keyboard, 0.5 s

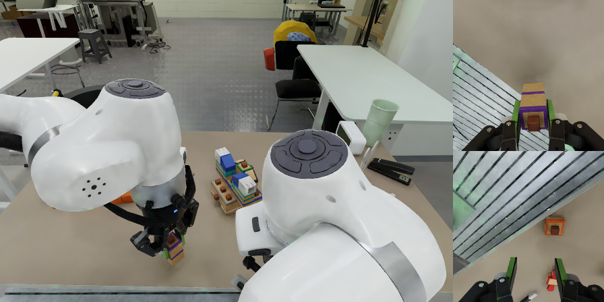R 135 473 245, 17 97 19, -77 1 64, 50. L -105 474 282, 0 100 0, 69 0 72, 32. Camera 562, 1 62 78, 100 -1 0

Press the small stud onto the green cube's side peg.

R> f3 s1 e1 x1 L> x32
